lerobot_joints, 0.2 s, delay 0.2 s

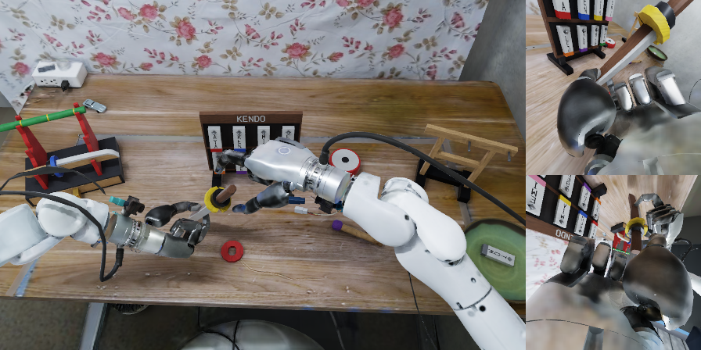R joints -56 -45 -13 -132 -28 11 28, 428 23 268, -5 76 -64, -82 -40 -41, 66, tips 23 -121 250, 23 -200 249, 29 -143 144, 51 -138 138, 63 -148 117. L joints 31 73 53 -111 167 15 46, 469 101 117, 77 -62 -13, -60 -65 -47, 11, tips -39 158 226, -39 180 226, -14 157 133, 6 160 130, 24 168 117. Camera 32 -28 877, 57 0 -82, -1 -100 0
{"right_j1.pos": -56.3, "right_j2.pos": -44.5, "right_j3.pos": -13.4, "right_j4.pos": -131.7, "right_j5.pos": -27.8, "right_j6.pos": 10.5, "right_j7.pos": 28.5, "right_grip.pos": 69, "right_thumb_x.pos": 23.1, "right_thumb_y.pos": -121.4, "right_thumb_z.pos": 250.1, "right_index_x.pos": 23.4, "right_index_y.pos": -200.1, "right_index_z.pos": 248.8, "right_middle_x.pos": 28.6, "right_middle_y.pos": -142.8, "right_middle_z.pos": 144.4, "right_ring_x.pos": 50.8, "right_ring_y.pos": -138.5, "right_ring_z.pos": 137.7, "right_little_x.pos": 63.4, "right_little_y.pos": -148.1, "right_little_z.pos": 117.0, "left_j1.pos": 30.7, "left_j2.pos": 72.8, "left_j3.pos": 53.0, "left_j4.pos": -110.6, "left_j5.pos": 167.5, "left_j6.pos": 14.8, "left_j7.pos": 46.0, "left_grip.pos": 12, "left_thumb_x.pos": -39.5, "left_thumb_y.pos": 158.1, "left_thumb_z.pos": 225.6, "left_index_x.pos": -38.8, "left_index_y.pos": 179.6, "left_index_z.pos": 225.8, "left_middle_x.pos": -14.1, "left_middle_y.pos": 157.5, "left_middle_z.pos": 133.1, "left_ring_x.pos": 5.5, "left_ring_y.pos": 159.9, "left_ring_z.pos": 130.3, "left_little_x.pos": 23.5, "left_little_y.pos": 168.2, "left_little_z.pos": 116.8}

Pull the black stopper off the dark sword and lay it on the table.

{"right_j1.pos": -55.7, "right_j2.pos": -43.7, "right_j3.pos": -15.6, "right_j4.pos": -130.1, "right_j5.pos": -29.7, "right_j6.pos": 11.2, "right_j7.pos": 27.2, "right_grip.pos": 71, "right_thumb_x.pos": 23.2, "right_thumb_y.pos": -121.7, "right_thumb_z.pos": 250.1, "right_index_x.pos": 23.6, "right_index_y.pos": -199.6, "right_index_z.pos": 248.8, "right_middle_x.pos": 28.6, "right_middle_y.pos": -142.8, "right_middle_z.pos": 144.4, "right_ring_x.pos": 50.8, "right_ring_y.pos": -138.5, "right_ring_z.pos": 137.7, "right_little_x.pos": 63.3, "right_little_y.pos": -148.3, "right_little_z.pos": 117.0, "left_j1.pos": 30.7, "left_j2.pos": 72.8, "left_j3.pos": 53.0, "left_j4.pos": -110.6, "left_j5.pos": 167.5, "left_j6.pos": 14.8, "left_j7.pos": 46.0, "left_grip.pos": 0, "left_thumb_x.pos": -39.5, "left_thumb_y.pos": 158.1, "left_thumb_z.pos": 225.6, "left_index_x.pos": -38.6, "left_index_y.pos": 179.1, "left_index_z.pos": 225.6, "left_middle_x.pos": -14.1, "left_middle_y.pos": 157.5, "left_middle_z.pos": 133.1, "left_ring_x.pos": 5.5, "left_ring_y.pos": 159.9, "left_ring_z.pos": 130.3, "left_little_x.pos": 23.5, "left_little_y.pos": 168.2, "left_little_z.pos": 116.8}
